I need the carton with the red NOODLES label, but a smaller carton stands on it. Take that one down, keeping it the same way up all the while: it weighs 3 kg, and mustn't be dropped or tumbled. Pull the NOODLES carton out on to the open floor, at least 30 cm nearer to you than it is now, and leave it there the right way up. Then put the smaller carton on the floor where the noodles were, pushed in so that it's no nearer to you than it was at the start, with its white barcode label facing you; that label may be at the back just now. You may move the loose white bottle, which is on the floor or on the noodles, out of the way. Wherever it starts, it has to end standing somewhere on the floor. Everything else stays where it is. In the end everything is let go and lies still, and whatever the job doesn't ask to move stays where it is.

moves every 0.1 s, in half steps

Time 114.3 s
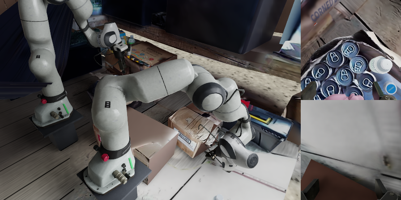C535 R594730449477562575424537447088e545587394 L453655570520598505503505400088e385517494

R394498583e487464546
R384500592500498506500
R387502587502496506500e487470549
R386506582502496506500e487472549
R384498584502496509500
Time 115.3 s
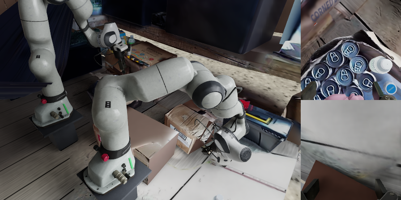C535 R590730458479562575424538448088e545585396 L453655570520598505503505400088e385517494

R372516584499496508500e485480559
R379518572499494508500
R500500500500500500500
R500500500
R496506493
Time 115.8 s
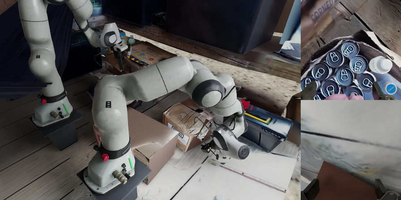C535 R591729461480561577424539449088e545585397 L453655570520598505503505400088e385517494

R481512493
R479514492
R482512492
R483510493
R485510492
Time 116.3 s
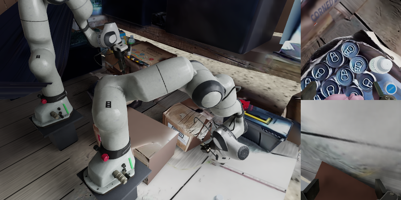C535 R590729461479561577423539449088e545585397 L453655570520598505503505400088e385517494

R485508492
R488506492
R491502492
R492502494
R492502494
R488498489496498501500
R484494488493498504500
R472484477488498508500
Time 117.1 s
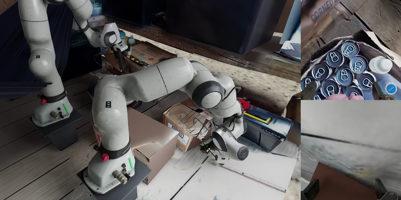C535 R589730461478561576423537448088e545585397 L453655570520598505503505400088e385517494

R462476469484498512500
R450464462478498517500
R444454458475498520500
R444454467475496520500
R446458475478496517500
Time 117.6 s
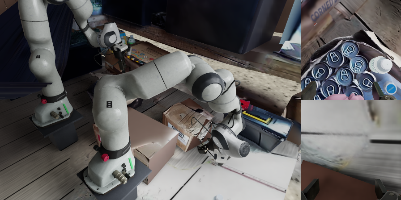C535 R582728455471566569420523445088e543579398 L453655570520598505503505400088e385517494

R451470493484496512500
R456482504490496509500
R461490516494496505500
R456494526498496504500
R448494538500494506500
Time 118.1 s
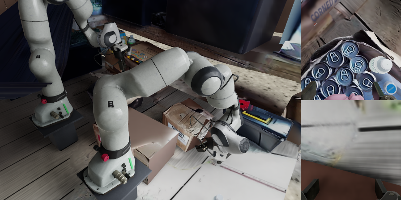C535 R580726454468568566419517444088e542576401 L453655570520598505503505400088e385517494

R440496550501494507500
R431496564502492506500
R423494576502492506500
R412490588504492507500
R408490598504492507500
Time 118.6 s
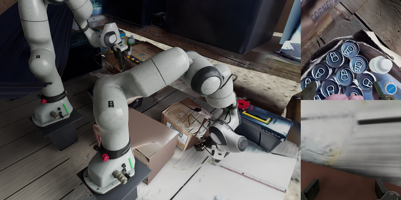C535 R577727458467568566420516443088e542576402 L453655570520598505503505400088e385517494

R407490601504494507500
R409490599505494506500
R415488597505496506500
R418488594505498506500
R421488594504498504500
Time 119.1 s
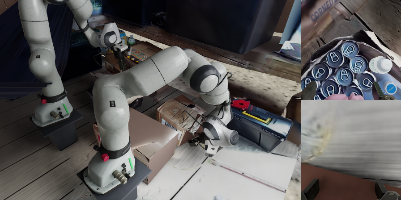C535 R569727467464567565421515441088e541576406 L453655570520598505503505400088e385517494

R422488593504498504500
R421486594505498503500
R420486597505500503500
R420486597505500503500
R419482596505500503500
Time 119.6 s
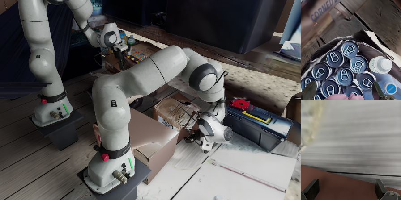C535 R565728473464567564421514441088e539576410 L453655570520598505503505400088e385517494

R414482608505500503500e477488544
R406482618505500503500
R405478616507498505500
R413480607505498503500
R420482597505498503500
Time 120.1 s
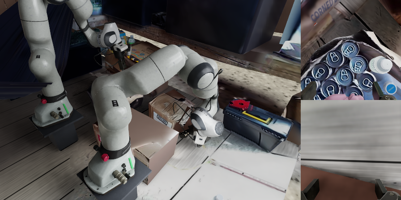C535 R557728484464567565421514441088e538576414 L453655570520598505503505400088e385517494

R425484590505498503500
R425484593505498503500e478496541
R417484605505498503500e473498548
R411484611507496505500
R414486608505496503500
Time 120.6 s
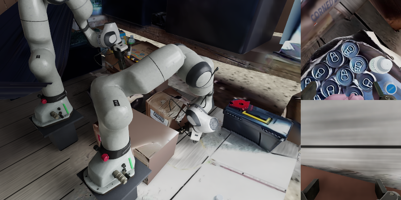C535 R551727493463567564422515440088e536576418 L453655570520598505503505400088e385517494

R420488600505496503500
R428492593505496503500
R440494580505498503500
R446498575505498503500
R449500572505500503500
